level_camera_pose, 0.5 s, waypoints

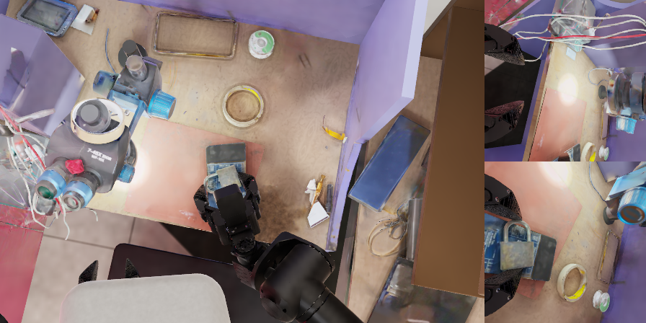R -45 1219 165, -24 69 69, 95 0 33, 73. L -262 1188 -7, -5 57 82, 100 0 6, 57. Camera 1254, 0 99 17, 100 0 0
R489805291476569569595500533073 L434797248495557582600500506057

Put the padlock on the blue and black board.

R490806292477569569595500532039 L434797248495557582600500506058
